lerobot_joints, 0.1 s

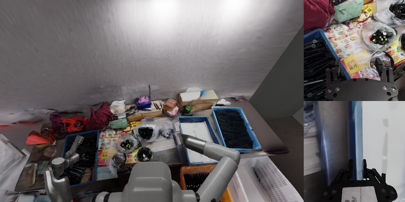R joints 86 46 -106 -102 130 33 -76, 486 -262 94, 45 -33 -83, 8 -91 41, 16. L joints 25 43 -54 -117 -18 58 -68, 357 426 238, 73 -33 -59, -37 -93 6, 70. Camera -93 -8 1206, 67 1 -74, -1 -100 -1
{"right_j1.pos": 86.1, "right_j2.pos": 45.8, "right_j3.pos": -106.2, "right_j4.pos": -102.5, "right_j5.pos": 130.0, "right_j6.pos": 32.5, "right_j7.pos": -75.8, "right_grip.pos": 24, "left_j1.pos": 25.5, "left_j2.pos": 43.0, "left_j3.pos": -54.3, "left_j4.pos": -117.2, "left_j5.pos": -17.8, "left_j6.pos": 58.0, "left_j7.pos": -68.1, "left_grip.pos": 100}

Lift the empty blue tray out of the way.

{"right_j1.pos": 92.5, "right_j2.pos": 47.2, "right_j3.pos": -106.9, "right_j4.pos": -105.2, "right_j5.pos": 134.2, "right_j6.pos": 34.6, "right_j7.pos": -78.2, "right_grip.pos": 0, "left_j1.pos": 25.5, "left_j2.pos": 43.0, "left_j3.pos": -54.3, "left_j4.pos": -117.2, "left_j5.pos": -17.8, "left_j6.pos": 58.0, "left_j7.pos": -68.1, "left_grip.pos": 100}
